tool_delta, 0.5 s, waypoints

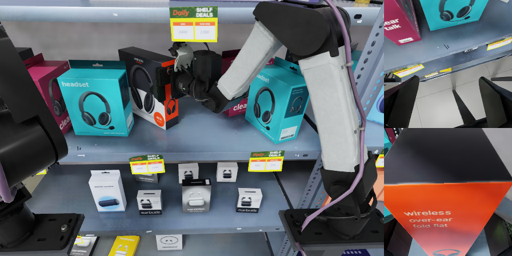R -89 282 682, -72 1 69, 69 0 72, 87. L -359 224 414, 23 51 83, 96 0 -27, 86. Camera 424, 1 55 84, 100 -1 0

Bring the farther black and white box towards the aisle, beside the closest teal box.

R484501505502496500501 L500500500500500500501
